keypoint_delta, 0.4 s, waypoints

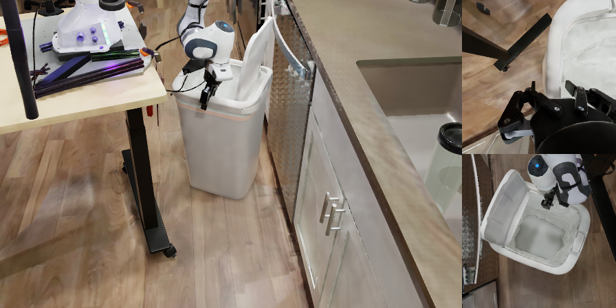R -84 1065 1516, -20 98 8, 35 0 94, 78. Camera 701, 0 66 75, 100 -1 0

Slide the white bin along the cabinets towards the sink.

R500499500514499538486500463
